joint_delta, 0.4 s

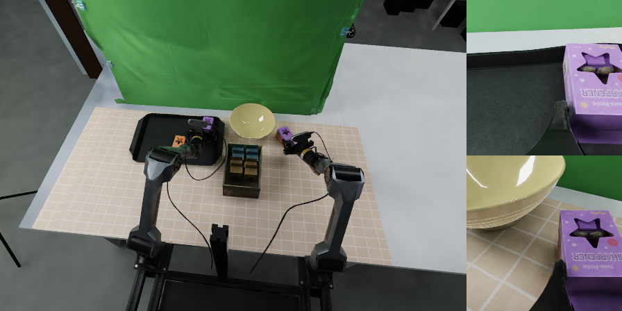R joints -4 126 -65 -44 -40 26, 536 -217 54, 82 42 -39, 45 -89 0, 58. L joints -12 134 -77 -14 -25 9, 578 192 25, 88 -8 -46, -10 -100 0, 58. Camera -170 11 982, 54 3 -84, 8 -100 2

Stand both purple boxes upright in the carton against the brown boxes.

R500503499500502500491 L499502495496507506491
